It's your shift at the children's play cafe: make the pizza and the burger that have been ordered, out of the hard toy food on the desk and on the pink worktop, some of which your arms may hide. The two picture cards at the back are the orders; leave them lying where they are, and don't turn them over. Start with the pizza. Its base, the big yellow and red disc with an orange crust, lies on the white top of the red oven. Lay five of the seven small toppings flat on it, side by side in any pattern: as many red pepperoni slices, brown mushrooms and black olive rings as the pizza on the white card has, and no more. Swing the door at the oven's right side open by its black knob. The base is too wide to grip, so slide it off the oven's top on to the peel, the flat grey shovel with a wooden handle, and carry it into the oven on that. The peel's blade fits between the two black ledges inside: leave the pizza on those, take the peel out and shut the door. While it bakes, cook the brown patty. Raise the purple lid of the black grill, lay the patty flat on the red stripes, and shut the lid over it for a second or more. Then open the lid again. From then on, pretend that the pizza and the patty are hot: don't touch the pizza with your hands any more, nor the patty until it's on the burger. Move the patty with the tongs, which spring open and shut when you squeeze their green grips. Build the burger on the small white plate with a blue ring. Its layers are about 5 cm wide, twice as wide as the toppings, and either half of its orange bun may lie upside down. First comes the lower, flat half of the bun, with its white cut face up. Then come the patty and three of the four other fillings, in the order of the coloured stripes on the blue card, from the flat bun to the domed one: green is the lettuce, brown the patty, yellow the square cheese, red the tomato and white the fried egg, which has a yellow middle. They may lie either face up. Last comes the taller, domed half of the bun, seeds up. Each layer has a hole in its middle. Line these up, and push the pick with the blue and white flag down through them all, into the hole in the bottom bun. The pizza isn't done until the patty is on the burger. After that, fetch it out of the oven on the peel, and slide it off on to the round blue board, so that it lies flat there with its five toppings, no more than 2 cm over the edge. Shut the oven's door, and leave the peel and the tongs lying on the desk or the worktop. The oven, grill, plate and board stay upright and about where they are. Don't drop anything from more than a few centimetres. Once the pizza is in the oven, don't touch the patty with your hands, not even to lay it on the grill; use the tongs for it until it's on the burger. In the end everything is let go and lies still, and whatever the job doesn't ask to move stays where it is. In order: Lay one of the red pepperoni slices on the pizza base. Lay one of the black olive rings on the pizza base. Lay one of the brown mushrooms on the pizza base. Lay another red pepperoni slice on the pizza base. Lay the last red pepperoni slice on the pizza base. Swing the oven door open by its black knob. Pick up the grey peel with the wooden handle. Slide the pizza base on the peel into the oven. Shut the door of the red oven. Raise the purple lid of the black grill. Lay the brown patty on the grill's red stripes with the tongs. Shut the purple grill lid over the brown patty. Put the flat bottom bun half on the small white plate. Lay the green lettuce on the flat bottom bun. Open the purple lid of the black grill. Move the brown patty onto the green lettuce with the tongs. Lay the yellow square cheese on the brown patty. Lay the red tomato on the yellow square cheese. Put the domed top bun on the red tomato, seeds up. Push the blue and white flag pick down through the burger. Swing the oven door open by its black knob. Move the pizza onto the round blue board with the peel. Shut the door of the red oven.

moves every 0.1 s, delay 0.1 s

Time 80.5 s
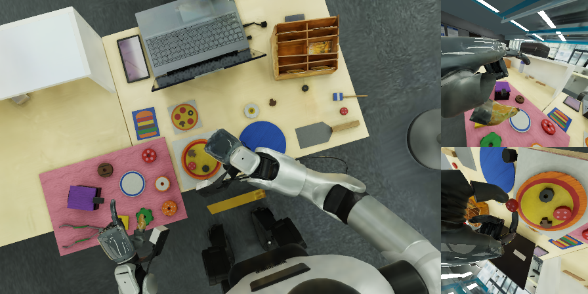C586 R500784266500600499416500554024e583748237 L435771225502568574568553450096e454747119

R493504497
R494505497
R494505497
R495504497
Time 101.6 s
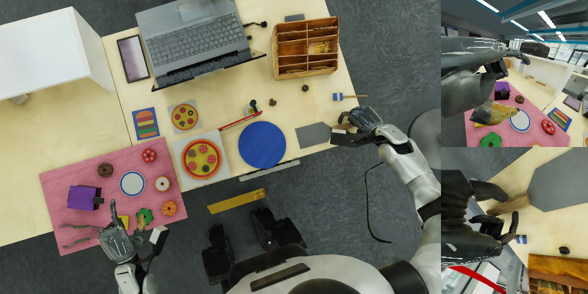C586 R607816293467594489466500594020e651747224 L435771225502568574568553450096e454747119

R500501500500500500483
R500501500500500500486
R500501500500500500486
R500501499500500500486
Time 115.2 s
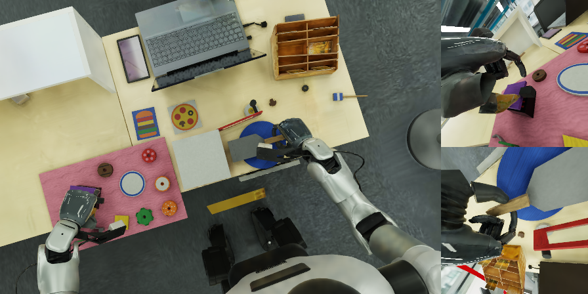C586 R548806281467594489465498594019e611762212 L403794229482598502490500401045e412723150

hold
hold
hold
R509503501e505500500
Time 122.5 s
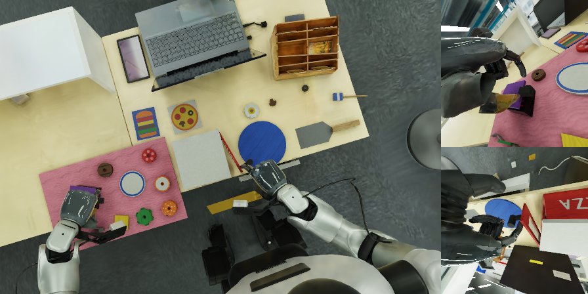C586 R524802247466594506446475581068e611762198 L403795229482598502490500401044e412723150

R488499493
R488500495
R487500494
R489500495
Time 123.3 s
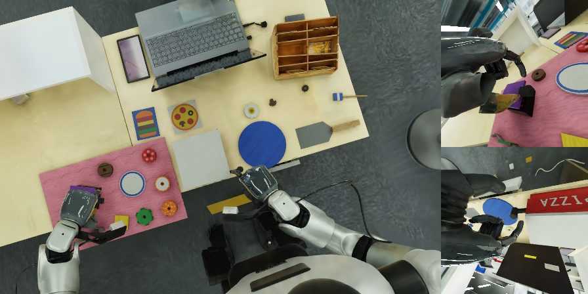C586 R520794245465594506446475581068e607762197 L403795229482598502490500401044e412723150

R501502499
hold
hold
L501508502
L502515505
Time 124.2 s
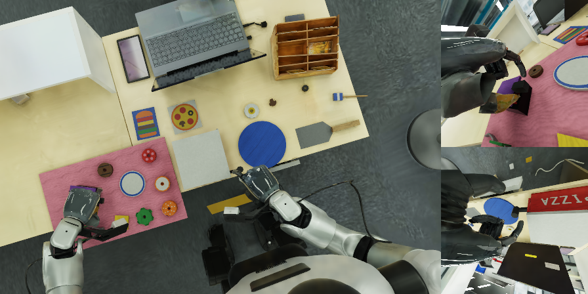C586 R520795245466594506446475581068e607762197 L403801230482598502490500401034e414727154

L501500501500500500478
L501500500500500500486e497495503
L501500500500500500495e496494504
hold
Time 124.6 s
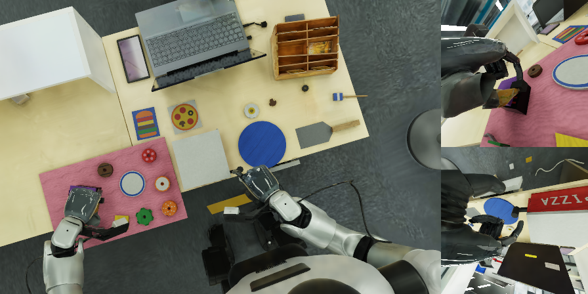C586 R520795245466594506446475581068e607762197 L403801230482598502490500400018e414726154

L499490501500500501500
L498480501500498502500
L492471501501497503506
L487467502502497504500
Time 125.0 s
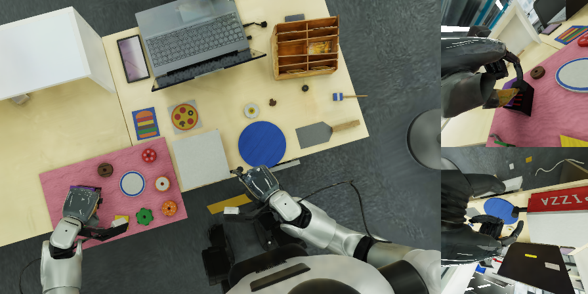C586 R520795245466594506446475581068e607762197 L402795230479598500492499400018e412722152

L481468502501497504500
L476469503501497504500
L471473504501496505500
L468476505501496505500
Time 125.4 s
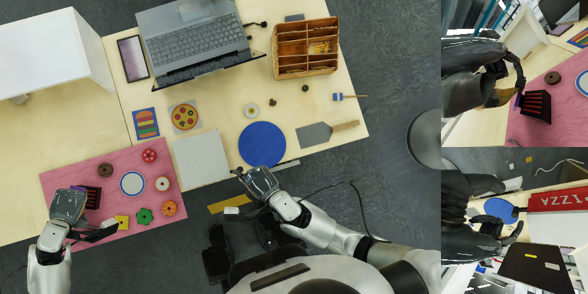C586 R520795245466594506446475581068e607762197 L395784231474597500495499400017e409716150

L464482505501496505500
L462486505502495505500
L465492505501495505500
L471497505501497504500
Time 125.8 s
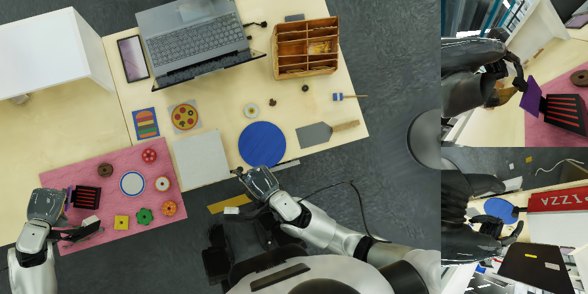C586 R520795245466594506446475581068e607762197 L381779232468595499501499400017e408714153

L482498504501498502500
L488499504
L488500503501498502500e498494509
L491499503e498493507
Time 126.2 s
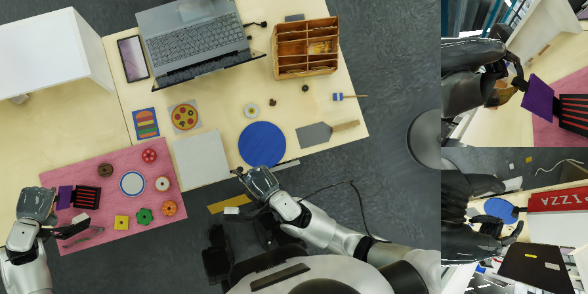C586 R520795245466594506446475581068e607762197 L374779233466594499503500400017e408715156

L496498502
L498498501500500500514
L498498501501500500512
L498499501501500500505
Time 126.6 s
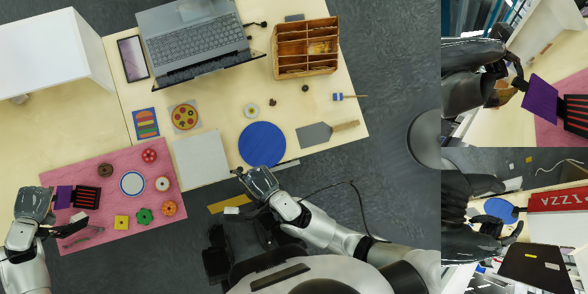C586 R520795245466594506446475581068e607762197 L374779233466594499503500400021e408714157

hold
hold
hold
L500500500500499500517
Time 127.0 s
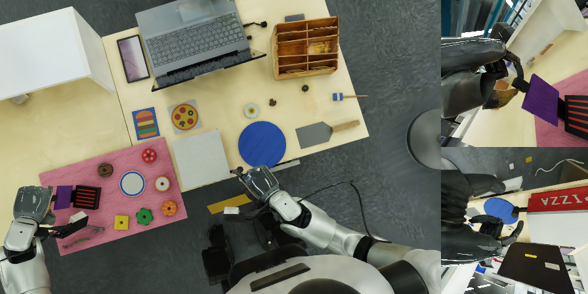C586 R520795245466594506446475581068e607762197 L374779233466594499503500400021e408713157

L500500500500499500517
L500500500500500500510
hold
hold
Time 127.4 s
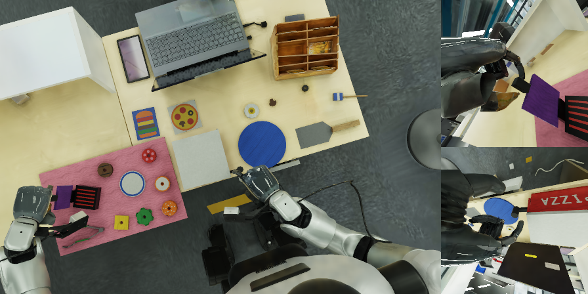C586 R520795245466594506446475581068e607762197 L373779233466594499504500400034e407713157

hold
L500486500
L500472500
L498477500
L497491499
hold
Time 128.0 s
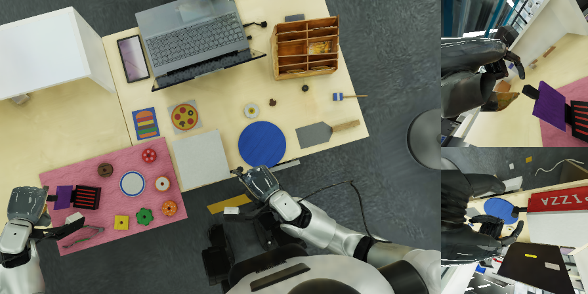C586 R520795245466594506446475581068e607762197 L373772233465594499504500400034e406710154

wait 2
L512503493500499498510
L524506485500498496510
L528509478499497495513
L526510477499497495510
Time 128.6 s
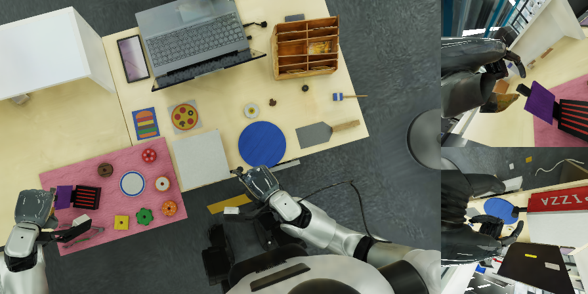C586 R520795245466594506446475581068e607762197 L382773230470595499507501400044e406708149

L523514476499497495512
L520518474499497495509
L513524472499497495508
L507527472499498496505
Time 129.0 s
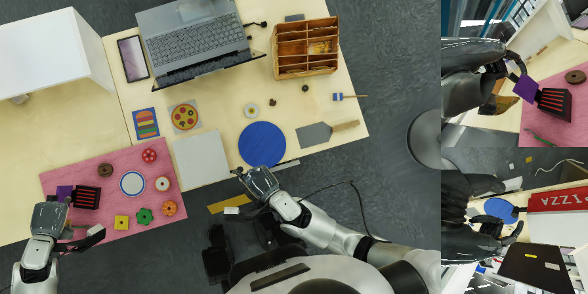C586 R520795245466594506446475581068e607762197 L390779221478597499511501401055e406706142

L501529473499498496505
L498529475499497496500
L496531476499497496500
L496531477499498496500
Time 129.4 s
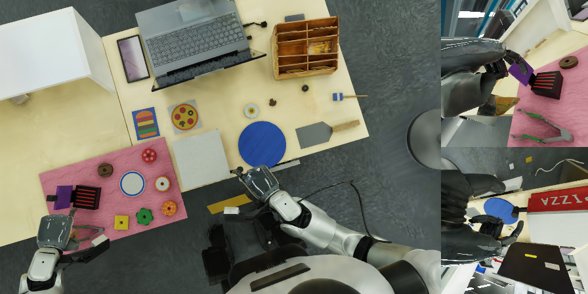C586 R520795245466594506446475581068e607762197 L389790211483598498514501401058e407708140

L498520486
L499517489500499498500
L497517489
L497520486499499498500
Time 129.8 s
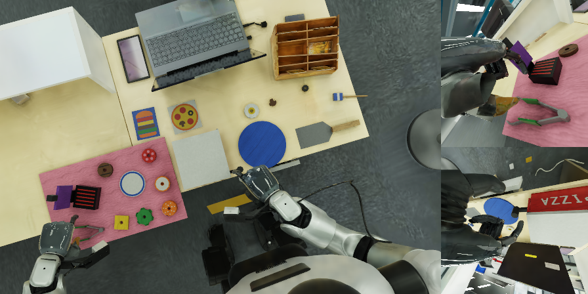C586 R520795245466594506446475581068e607762197 L387798206485599498516501401058e409713140

L499512492
L500510494500499498500
L499509494
L499510493
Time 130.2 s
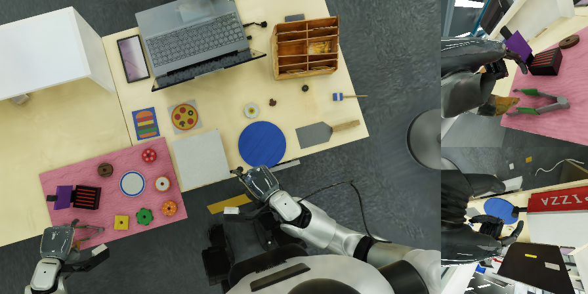C586 R520795245466594506446475581069e607762197 L386802202487599498517500401058e410716141

L499508495
L500507496500500499500
L500506497
L500506497
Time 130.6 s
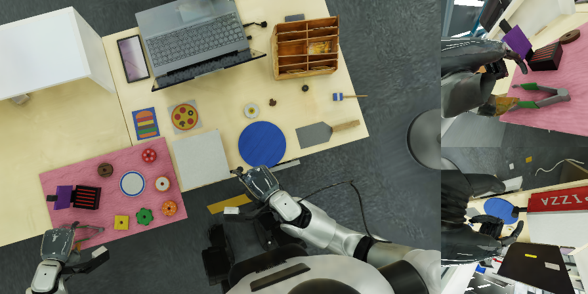C586 R520795245466594506446475581069e607762197 L385804201488599498517500401058e411718141

L500506496500499499500
L500506496
L500504498
L501502500
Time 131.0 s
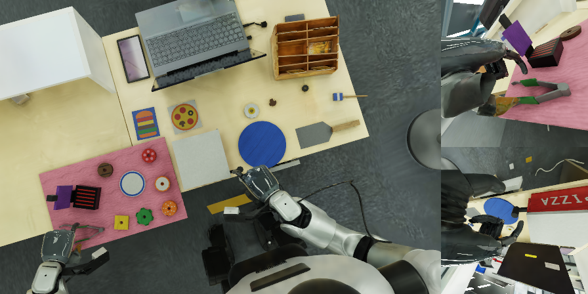C586 R520795245466594506446475581069e607762197 L385806199489599497518499402058e411720142

hold
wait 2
L499507502
L498514505
L500516506
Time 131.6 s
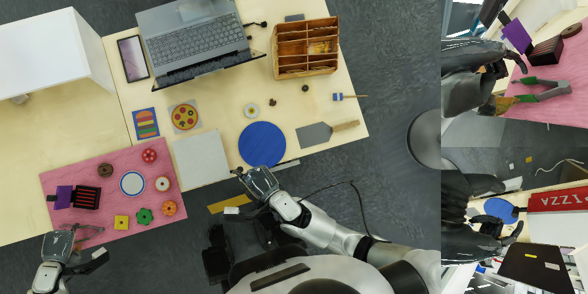C586 R520795245466594506446475581069e607762197 L384809200489599497518499402058e413722143

L503514505
L502510502
L502507502
L501503501500501499492
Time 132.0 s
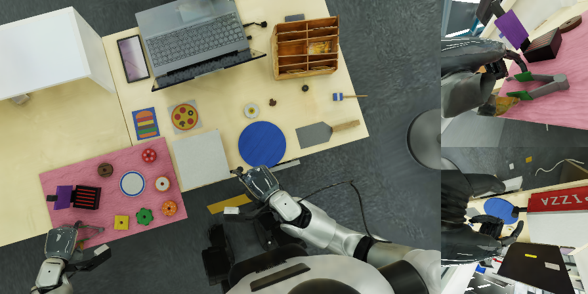C586 R520795245466594506446475581069e607762197 L384813201489599497518499402058e415727147

L501501501500501499492
L500500501500500500486
L500500501501500500489
hold
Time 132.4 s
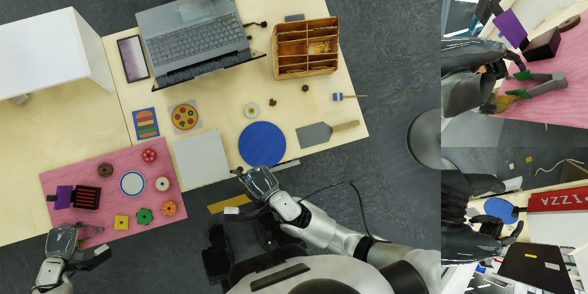C586 R520795245466594506446475581069e607762197 L385813201490599498517500401045e415727147

hold
L500490501
L500480500
L497484497
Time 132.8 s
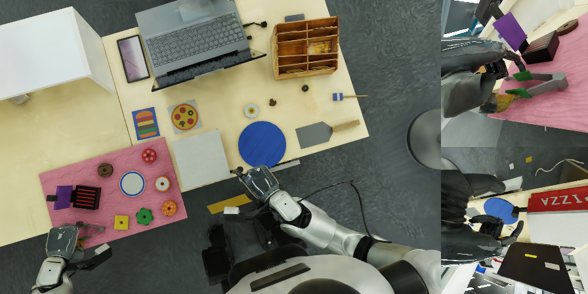C586 R520795245466594506446475581069e607762197 L386810202490600499517500401045e414726146

L496494496
hold
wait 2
L507487506500498500500
L515474513500496500500
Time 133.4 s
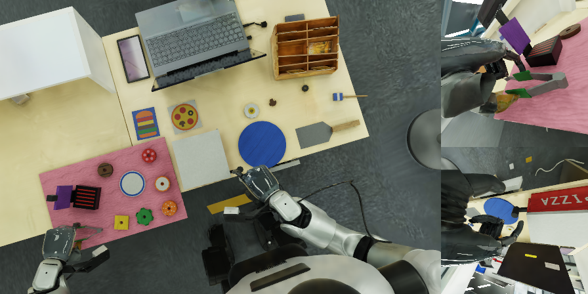C586 R520795245466594506446475581069e607762197 L387807202490599498519500402045e412721143

L519476516500495500500
L521484516500494501500
L525489519500493500500
L525490520500493500500
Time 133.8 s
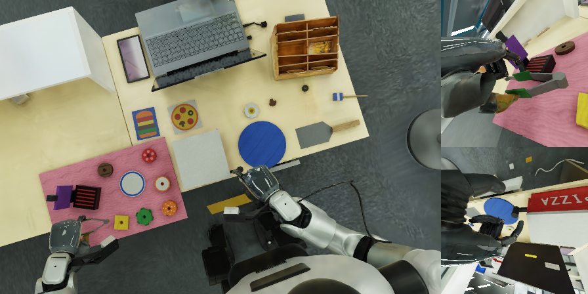C586 R520795245466594506446475581069e607762197 L395800210490599497528500404045e410715140

L524490522500494500500
L524490524500494500500
L523492527501493500500
L524494529501493499500
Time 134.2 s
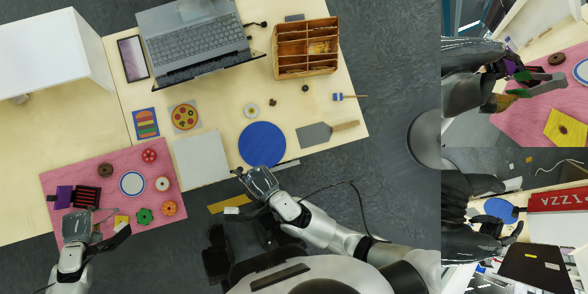C586 R520795245466594506446475581069e607762197 L404797218489599495538499408045e410716142

L522497532501493499500
L519499534502493499500
L517502536502493499500
L514504536501493499500
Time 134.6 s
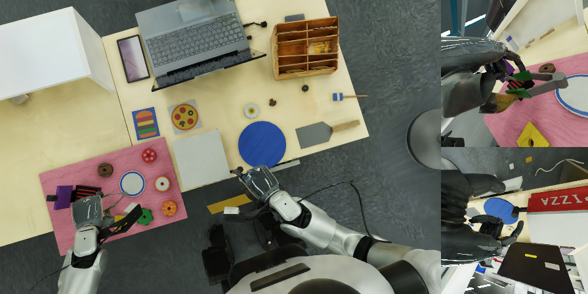C586 R520795245466594506446475581069e607762197 L411797230490599494548499412045e413723149

L511506537501493499500
L509508537501493499500e519527527
L507510537501493500500e522526528
L508513535501493499500
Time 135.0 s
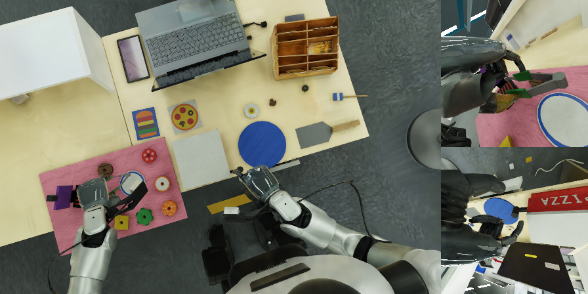C586 R520795245466594506446475581069e607762197 L413800244490599493557500418045e418731159

L507511533501494499500
L505507529501495499500
L505506524501496499500
L504503514
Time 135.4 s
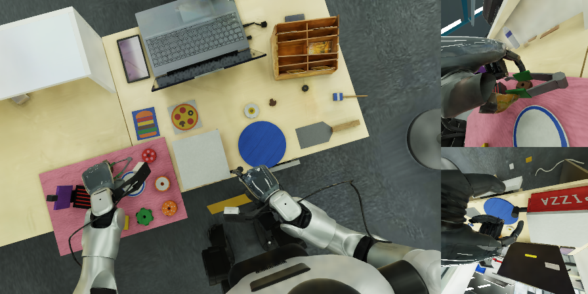C586 R520795245466594506446475581069e607762197 L414804254492599492564499423045e425737169

L503502512500498500500
L500503511e512507511
L502503512501498500500e513507511
L505505509
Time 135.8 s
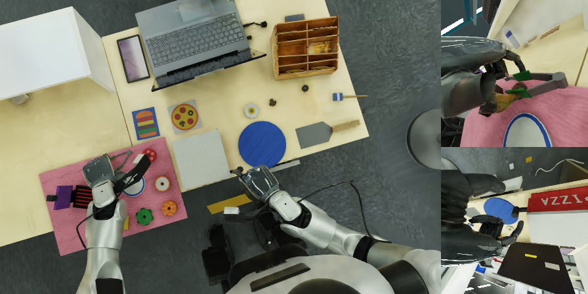C586 R520795245466594506446475581069e607762197 L414805258492599493566500425045e428738174

L503504507
L501501508500499500500
L501501507
L502501507500499500500
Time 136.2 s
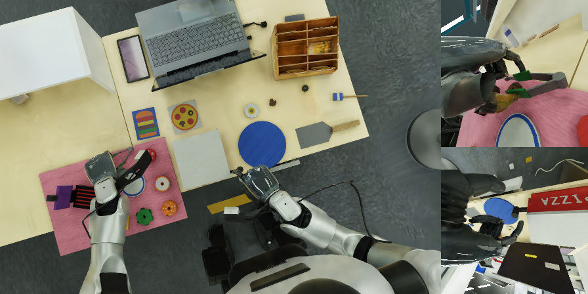C586 R520795245466594506446475581069e607762197 L414806261492599492567499426045e431739177

L501502507
L501501505
L501499503e505504501
Le504504499
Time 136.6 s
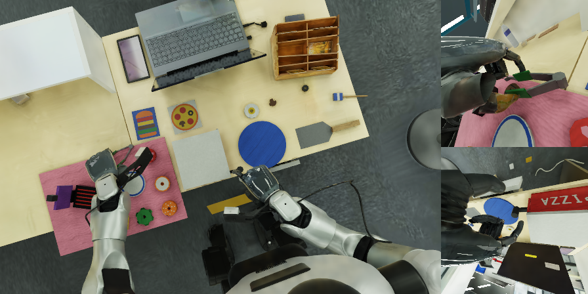C586 R520795245466594506446475581069e607762197 L414806262492599492567500426045e432739179

L503502500
L502501500
hold
hold
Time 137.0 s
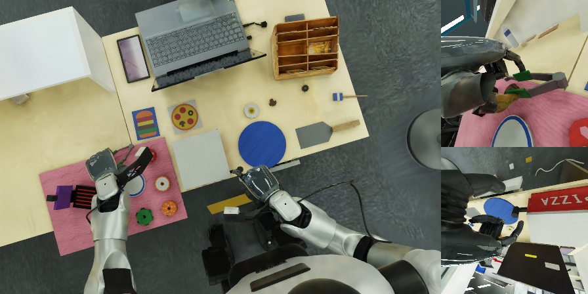C586 R520795245466594506446475581069e607762197 L415807262492599492567499426045e434740179

hold
L499510502
L498521504500499501500
L501517504
L504508504
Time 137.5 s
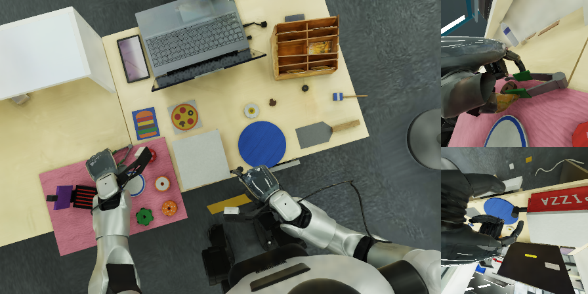C586 R520795245466594506446475581069e607762197 L414813263492599492568500427045e436741182

L502502502501500500488
L501501501500500500488
L501500500500500500495
hold
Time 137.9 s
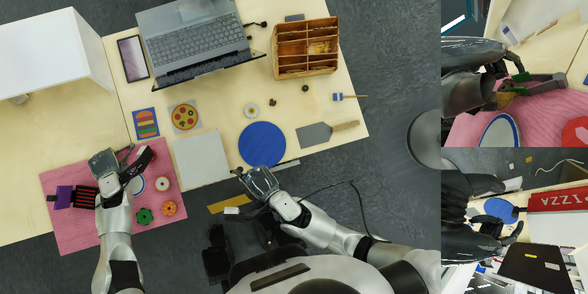C586 R520795245466594506446475581069e607762197 L414813263492599492568500427036e437741183

hold
hold
L499501500500500500487
L499501500500500500487
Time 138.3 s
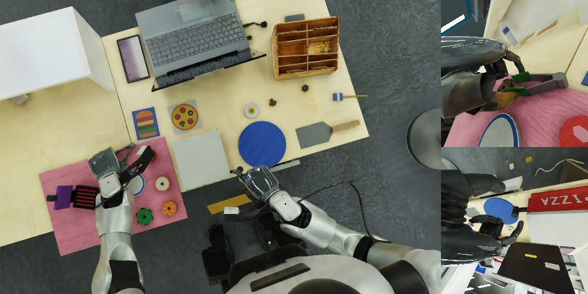C586 R520795245466594506446475581069e607762197 L414813263492599493568500427036e437741183

L500500500500500500488
hold
hold
hold
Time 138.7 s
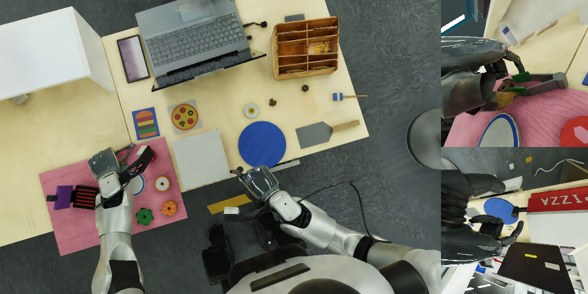C586 R520795245466594506446475581069e607762197 L414813263492599493568500427036e435740181

hold
L496482491500503500490
L493463482500505500490
L481459467500507501490
L478465458499509501490
L483482470499505501490e481491467
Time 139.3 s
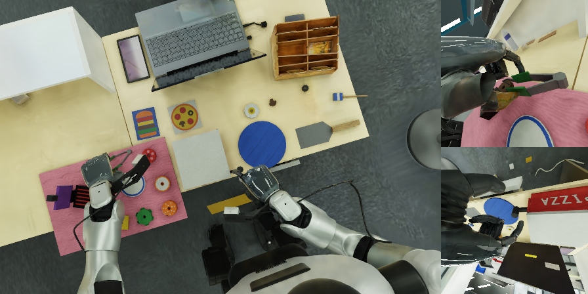C586 R520795245466594506446475581069e607762197 L412798254493600494559499419036e426738170

L490495488e496499487
L501502498
L502500500
hold
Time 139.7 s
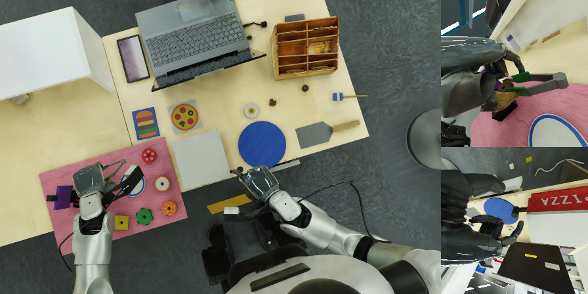C586 R520795245466594506446475581069e607762197 L409797251491599493559500419036e423736163

hold
L498501497500502500490e499499497
L493505487501506500490e496498488
L487509474501511501490e493496478
L483512464499514501490e491493473
